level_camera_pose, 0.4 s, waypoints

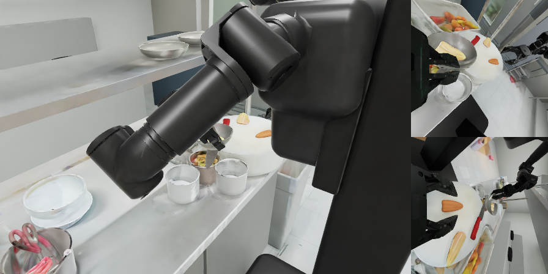R 273 520 1067, -76 50 -42, -47 4 88, 60. L 51 516 873, 42 74 53, 39 38 -84, 8. Camera 685, -1 48 87, 100 1 0
R568630517424550458453504588060 L513629468542574553539538416008

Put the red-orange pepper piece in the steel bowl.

R571634517422553466460500591061 L513629468542574553539538416000
